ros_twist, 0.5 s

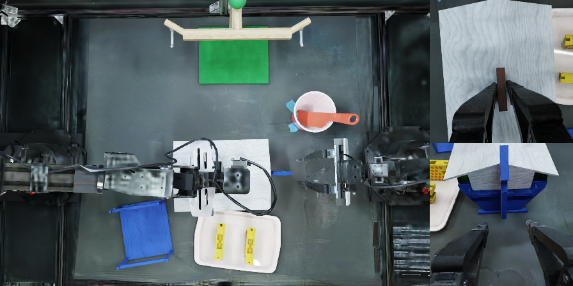R -12 -189 95, -1 90 -43, 100 1 0, 44. L -20 3 145, 0 -46 -89, -100 -1 1, 10. Camera 5 0 900, 7 2 -100, -1 -100 -2

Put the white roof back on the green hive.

right_twist: {linear: {x: 0.000, y: 0.000, z: 0.000}, angular: {x: 0.00, y: 0.00, z: 0.00}}
right_gripper: {position: 0.044}
left_twist: {linear: {x: 0.001, y: -0.001, z: 0.000}, angular: {x: -0.01, y: 0.00, z: 0.00}}
left_gripper: {position: 0.000}
